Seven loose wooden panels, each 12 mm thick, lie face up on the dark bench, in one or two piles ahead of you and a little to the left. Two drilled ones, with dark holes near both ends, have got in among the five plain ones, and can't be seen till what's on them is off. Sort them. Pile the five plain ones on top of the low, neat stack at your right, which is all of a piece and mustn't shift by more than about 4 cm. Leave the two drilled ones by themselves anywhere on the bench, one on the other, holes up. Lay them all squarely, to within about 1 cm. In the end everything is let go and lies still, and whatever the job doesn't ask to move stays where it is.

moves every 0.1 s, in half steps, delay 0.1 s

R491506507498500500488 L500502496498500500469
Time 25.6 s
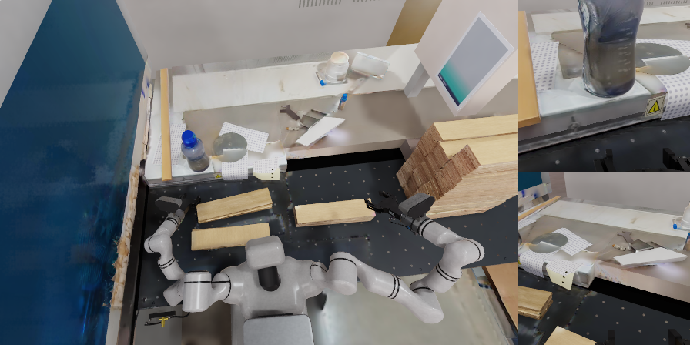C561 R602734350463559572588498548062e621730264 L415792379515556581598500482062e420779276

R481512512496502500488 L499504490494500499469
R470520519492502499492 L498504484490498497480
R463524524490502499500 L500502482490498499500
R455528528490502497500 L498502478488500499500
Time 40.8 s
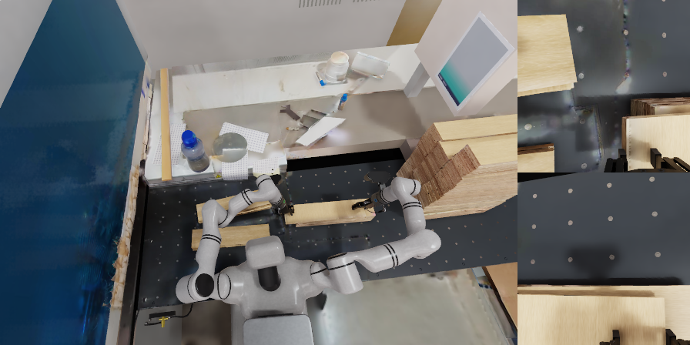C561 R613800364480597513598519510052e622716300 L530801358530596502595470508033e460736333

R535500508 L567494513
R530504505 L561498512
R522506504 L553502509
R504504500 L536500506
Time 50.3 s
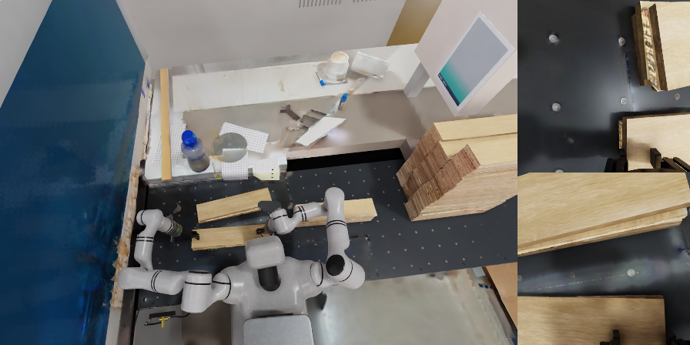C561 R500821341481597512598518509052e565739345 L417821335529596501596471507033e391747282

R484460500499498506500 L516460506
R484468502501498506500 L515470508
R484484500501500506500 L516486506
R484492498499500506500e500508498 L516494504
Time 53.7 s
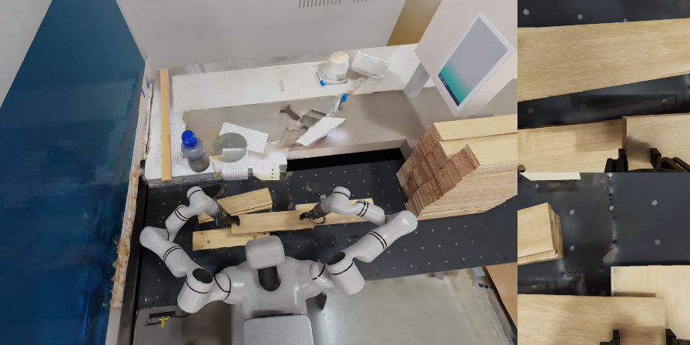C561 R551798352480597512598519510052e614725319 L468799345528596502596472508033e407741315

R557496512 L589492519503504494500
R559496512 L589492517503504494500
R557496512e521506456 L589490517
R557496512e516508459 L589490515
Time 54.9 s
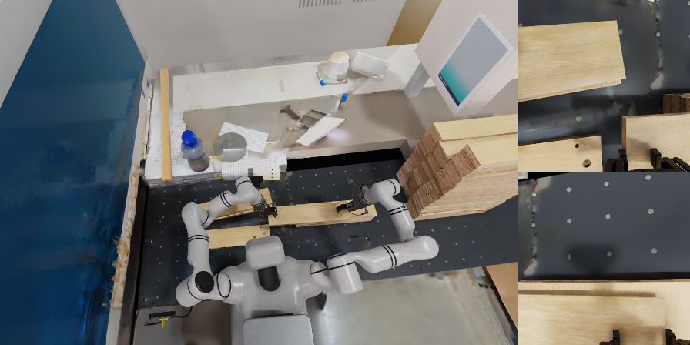C561 R593798360480597512598519509052e623724300 L511798355529596502595471507033e442738333

R555494512 L587492513
R555494514 L587492513
R553494515 L585492513
R551494515 L583492511
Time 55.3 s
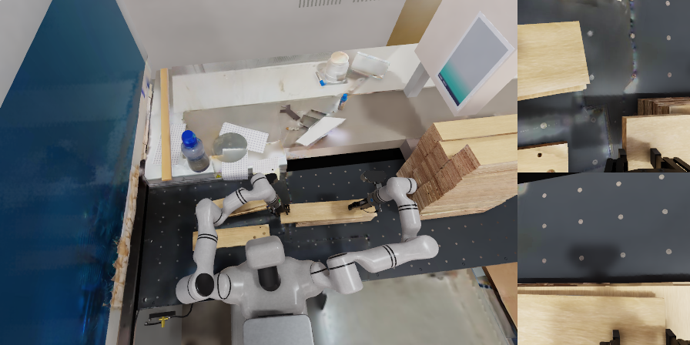C561 R608798363480597512598519509052e623724301 L525798357529596502595471507033e455734334

R547494513 L577492510500500496500
R541496512 L573492510
R533500511 L566496507
R527502511 L560498504
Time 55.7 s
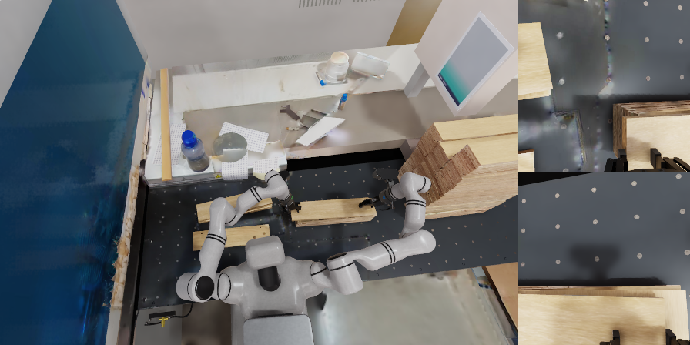C561 R620797365480597512598519508052e621723305 L537798360529596502595471507033e468729332

R507500507 L540498500
R497506506 L528504499
R494516503502496504500 L526510501
R492518503 L524512500
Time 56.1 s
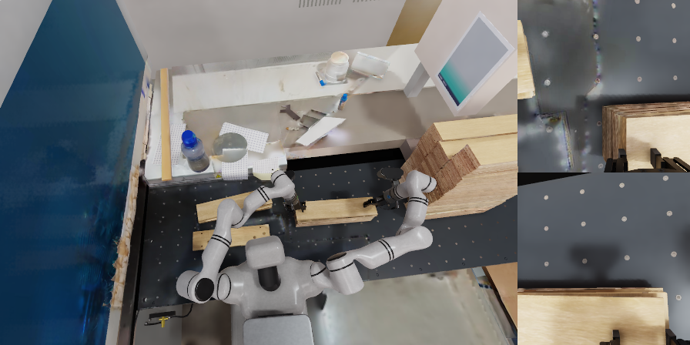C561 R625799366480597512598519508052e620724308 L542800361529596502596471507033e474728330

R488514501 L518508500
R492506501 L510502499
R498502500500498502500 L504498498500500498500
R500498502 L498496500e496488504
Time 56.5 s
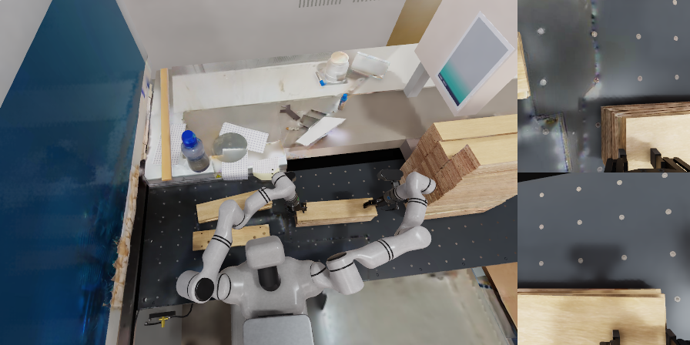C561 R625802366480597512598519509052e620725308 L543802361529596502595471507033e474729330

L498494500
R504498502 L494490503
R508496501 L490492503
R510494501 L488494503
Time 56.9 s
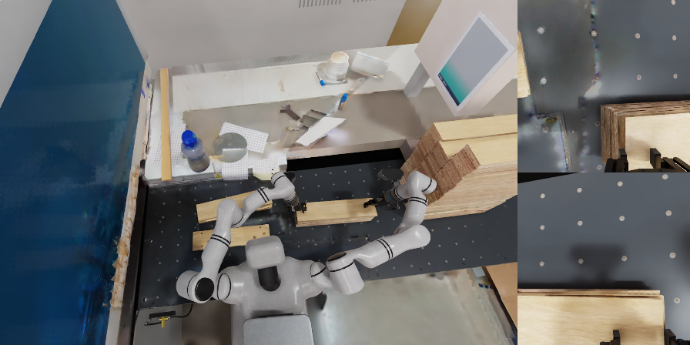C561 R626801367479597512598520509052e619725309 L542801360530595502595470507032e473728330

R504496500 L492496503
L496498502
hold
hold
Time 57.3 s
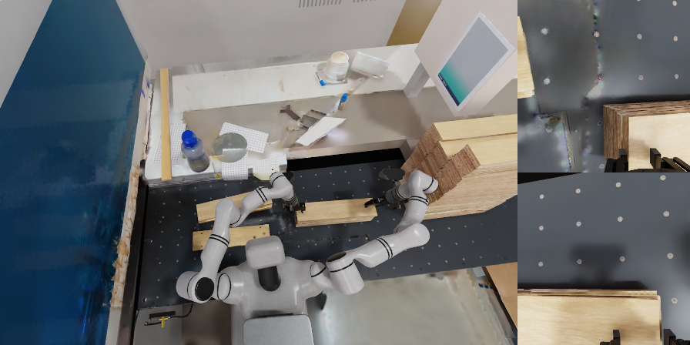C561 R627801367479597512598520509052e619724310 L541801360530595502595470507032e471728331

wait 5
R500486500 L500486500
R500474500 L500472500
R483472504500500498500 L484470502
R465474508 L466474502
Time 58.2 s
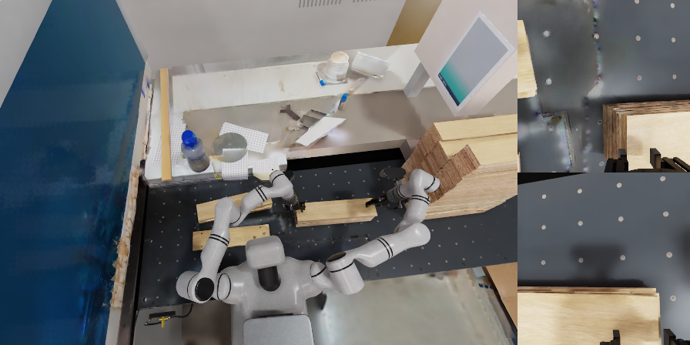C561 R626798367480597511598519509052e619723310 L540798360529596502595470507032e470727331

R447486509502496500500 L445486504500498500500
R439496508500496500500 L437494506500496500500
R433502509 L429500505
R432502513500494500500 L429500507
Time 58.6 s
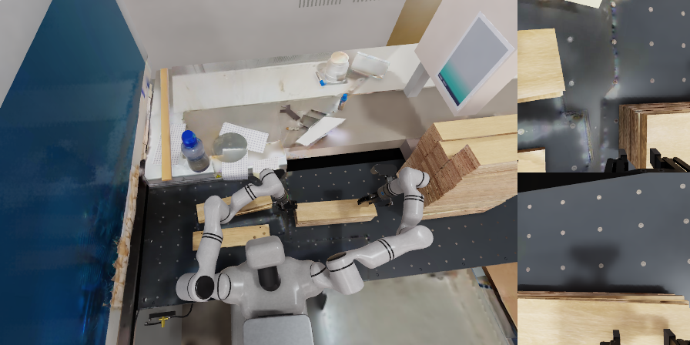C561 R615795369480597511598519510052e620722308 L530795361529596503595471508032e460728334

R430502513502494500500 L429500507500496500500
R428502515 L429500505
R429502511500494500500 L429500505500496500500
R430502513500494500500 L429500505
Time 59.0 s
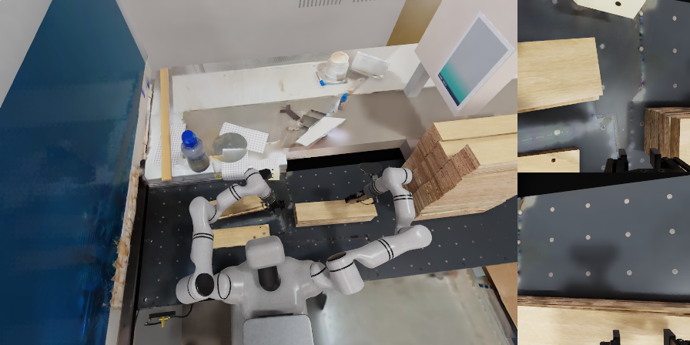C561 R601795371480597511597519512052e619724309 L515795361529596503595471510032e447731334

R428502515 L429498505
R428502515502496500500 L429498505500496500500
R426500515502494500500 L429498505
R426500513500494500500 L431498505
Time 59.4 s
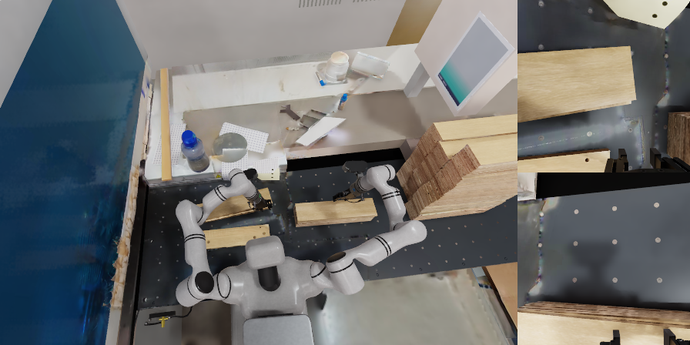C561 R588795373480597511597519514052e617725314 L501795362529596504595471512032e435733333

R426500515 L429500505500496500500
R428500515500494502500 L429500505
R426500513502494502500e472518537 L429498505500496498500
R426500513e468518539 L429498505e454514477
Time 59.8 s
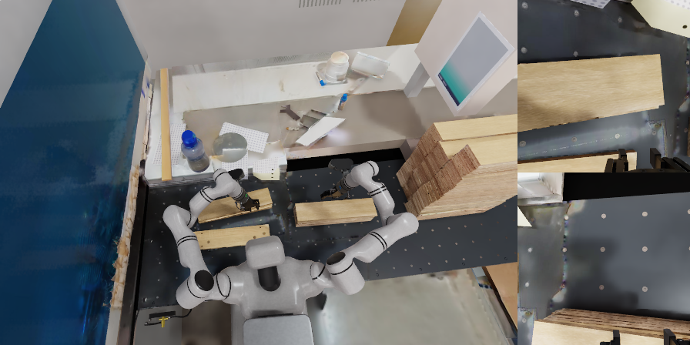C561 R574795376479597510597519516052e613726321 L487795363529596504595471513032e424734329

R424500512500494500500 L427500503500496500500e458514476
R424500512500494500500 L430502501
R424500512 L429500503500496500500
R426500513500494500500 L429500505
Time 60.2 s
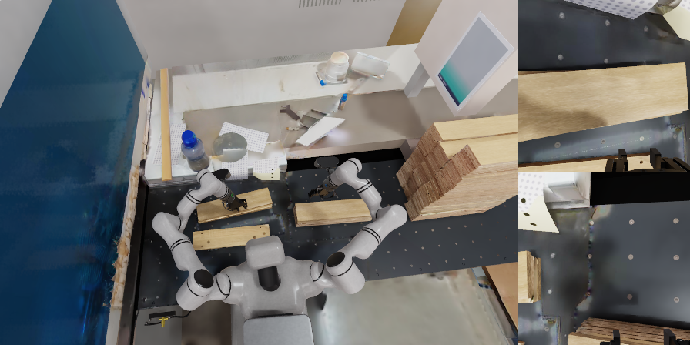C561 R559795378479597510597519517052e606729328 L473795363529596505594471515032e416736324

R424504512500494500500 L429502505500496500500
R424506512 L429506505498494500500
R426512513502496502500 L429512503498494500500
R426514513 L431514503
